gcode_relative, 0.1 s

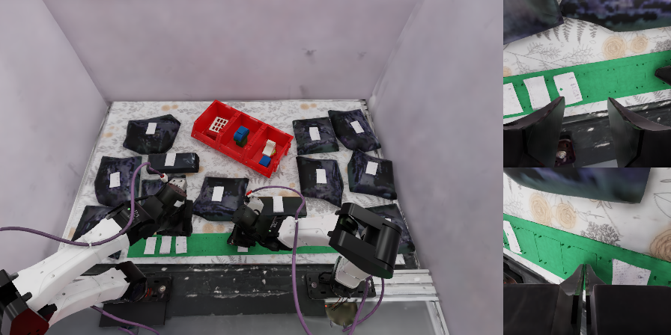R 144 28 18, 33 54 -77, 0 -82 -57, 0. L 159 167 101, 42 -17 -89, -12 -98 13, 48. Camera -126 -34 912, 52 -1 -85, -2 -100 0

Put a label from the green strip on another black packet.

T1 G91 G1 X-0.2 Y0.4 Z0.0
T2 G91 G1 X-1.0 Y1.4 Z-14.2 A0.4 B0.2 C-0.1 S47.7
